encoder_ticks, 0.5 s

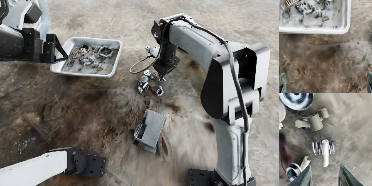R joints 26 134 119 -75 0 -16, 408 -49 68, 0 0 -100, 68 -73 0, 33. L joints 12 76 97 -84 6 10, 273 298 310, 46 0 -89, 1 -100 1, 98. Camera 52 -2 562, 44 10 -89, 11 -99 -5
2348,3575,3401,1198,2047,1862,33,2190,2917,3152,1096,2113,2167,98

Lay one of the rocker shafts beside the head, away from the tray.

2349,3585,3373,1236,2048,1864,32,2190,2917,3152,1096,2113,2167,98
